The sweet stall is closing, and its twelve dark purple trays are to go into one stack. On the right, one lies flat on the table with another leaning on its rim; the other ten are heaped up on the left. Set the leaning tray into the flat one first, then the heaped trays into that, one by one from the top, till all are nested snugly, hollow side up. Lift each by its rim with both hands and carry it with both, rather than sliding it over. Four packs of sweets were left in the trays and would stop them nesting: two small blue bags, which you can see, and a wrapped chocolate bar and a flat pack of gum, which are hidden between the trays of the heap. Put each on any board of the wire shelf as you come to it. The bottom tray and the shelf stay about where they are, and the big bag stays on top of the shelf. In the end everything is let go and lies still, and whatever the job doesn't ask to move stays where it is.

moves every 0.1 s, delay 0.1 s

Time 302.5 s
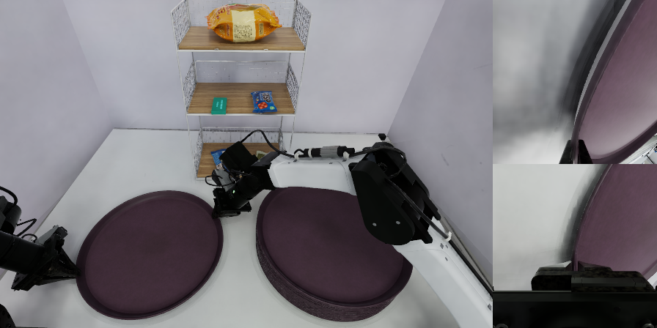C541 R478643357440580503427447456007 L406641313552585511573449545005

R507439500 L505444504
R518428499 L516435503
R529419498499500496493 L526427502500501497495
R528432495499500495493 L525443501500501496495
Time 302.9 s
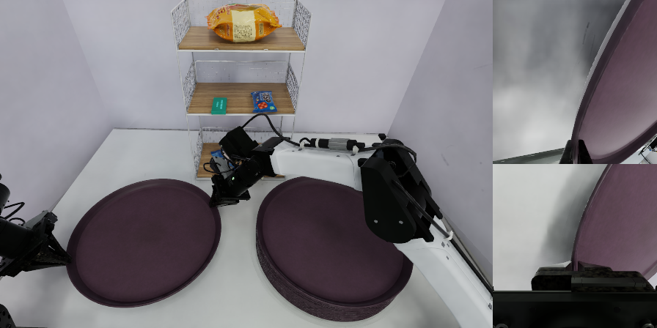C541 R478633360438578502429445456007 L406628315549587511575452546005

R538438495500500495493 L535451501500501495495
R548449494499501495493 L545460500499501494495
R557457494499501495493 L554466501499501495495
R558460496501501497493 L555468504501501495495
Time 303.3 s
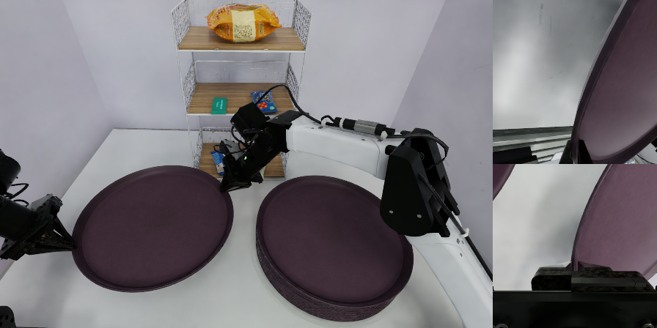C541 R487620361440580499428446457007 L415616316550586509574452547005

R545467496503501498493 L542475504503500495495
R542474497503501499493 L540481506503500496495
R543478498504502499493 L541483508504501496495
R541479499504502500493 L539484508504501497495
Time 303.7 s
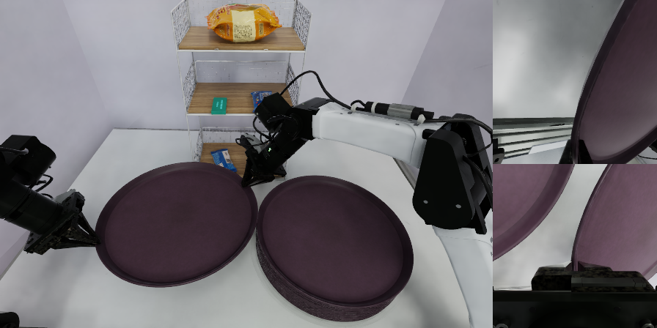C541 R501616360442581497427446459007 L429612316551586506574452548005

R543476499506502500493 L541484510506501497495
R545476501508503500493 L542484512507501497495
R547477499507503501493 L544485512507502497495
R548477498508503501493 L546485513507502497495
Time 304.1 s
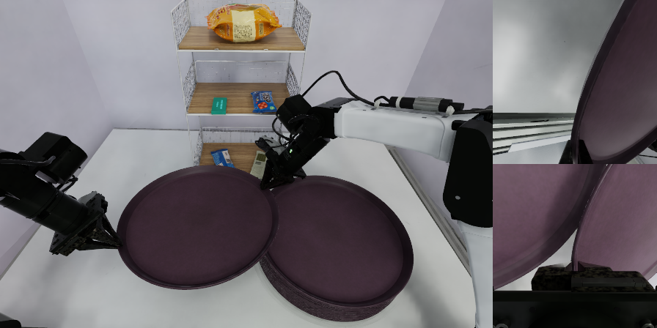C541 R513616358443582496426446461007 L440612314552585504574453548005

R549477499508503501493 L547485514508502498495
R550479498508503501493 L548485513508502498495
R537479499508502501493 L537486512507501498495
R538480497508502501493 L536486511507502498495
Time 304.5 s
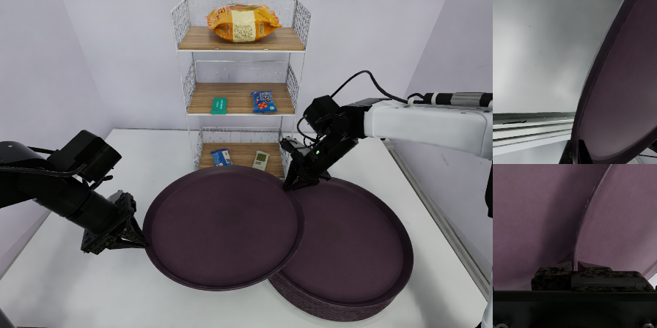C541 R525615357443582497425446462007 L452612315553585503575452546005

R539481496507503501493 L538487510507502498495
R548483492506504501493 L545487508506503498495
R539481494507503501493 L538486510506502497495
R539481493507503501493 L538486510506503497495
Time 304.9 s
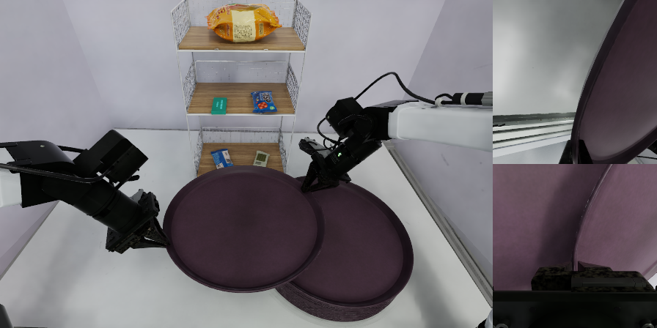C541 R538615356443582500424447464007 L464612315552585502576452543005

R540483492506503500493 L538486508506503497495
R547485490505504500493 L545487506505503497495
R539484491506503500493 L538487507505503497495
R540484490505503500493 L538487507505503497495
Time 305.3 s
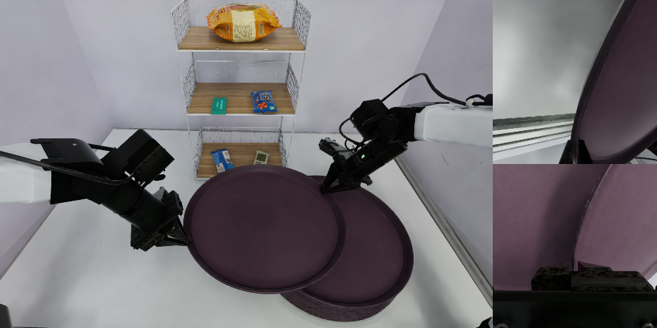C541 R550614354443582503423447465007 L474612316552585502577451540005

R541485490505504500493 L539487507504503497495
R548487488504504500493 L545487506504504498495
R539487489504503500493 L537487506504503497495
R539488489504504500493 L537487506504504498495
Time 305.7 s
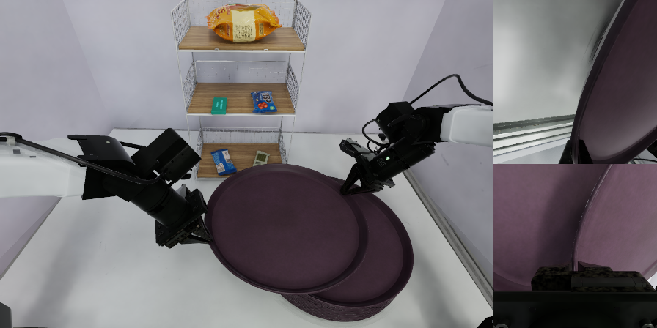C541 R562613353443582506421448467007 L485611318553585501579451537005

R539489488504504501493 L537488507504504498495
R540490488504504501493 L538487507503504498495
R544491487504505500493 L541489508504505498495
R542492488504505501493 L539489509504505498495
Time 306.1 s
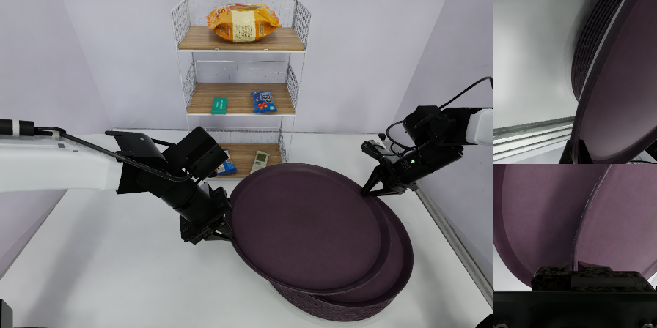C541 R573613352443582509420448470007 L495612320553585500580450533005

R540494487504505501493 L537490510504506498495
R538496487503505501493 L535492510503506498495
R529499487503505501493 L527495509503506499495
R523501487503505501493 L521497507503506499495
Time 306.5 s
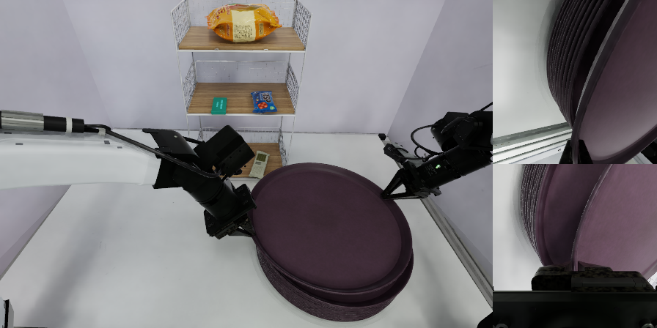C541 R586614351443581514419448473007 L506613323553585499581450530005

R514499488502503501493 L513495504503505499495
R508500491503502501493 L508497504503504499495
R505501493504502501493 L505498505504504499495
R504503493504502501493 L505500505504504499495
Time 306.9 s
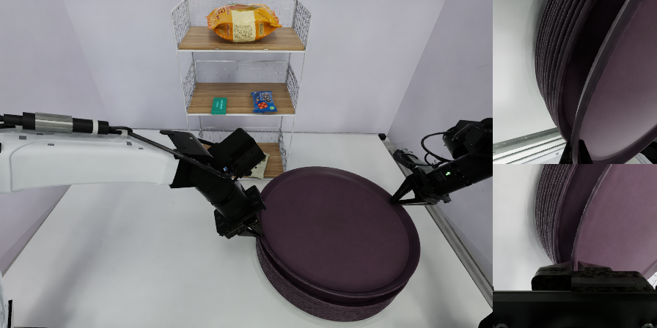C541 R590617349444581515418448476007 L509616324553585497582450528005

R504501494504502500493 L505499505504503499495
R503498496504501500493 L505498505505503498495
R502498497504501500493 L504498505505502498495
R502500498504500500493 L504501505505502498495
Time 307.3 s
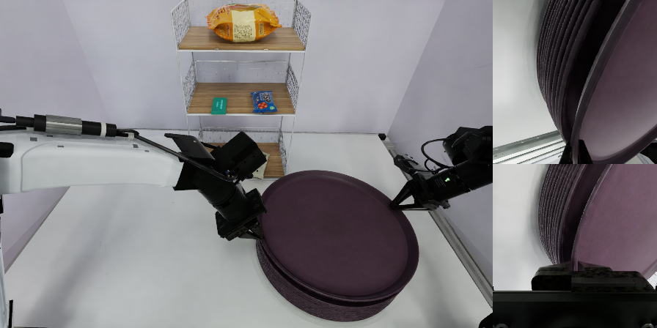C541 R590620348443581515418447477007 L509618324552585496583451527005

R502502498504500500493 L504503505505502498495
R502502498504500500493 L504503505504502498495
R502501497503500500493 L504501505504502498495
R501499497503500500493 L504499504504502498495
